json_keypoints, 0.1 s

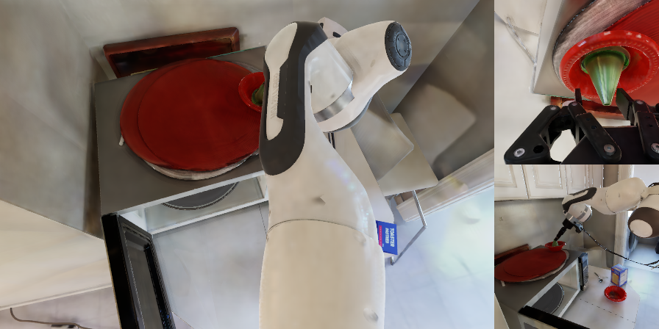R 838 23 407, 55 39 -74, -59 81 -1, 48. Camera 344 131 923, 45 -3 -89, -7 -100 0
{"arm": {"points": [771.9, -23.2, 495.8, 857.5, -4.0, 407.2, 817.8, 50.9, 406.6]}}

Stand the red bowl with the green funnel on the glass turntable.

{"arm": {"points": [737.3, -40.3, 499.4, 823.7, -22.2, 411.4, 793.1, 37.7, 419.8]}}
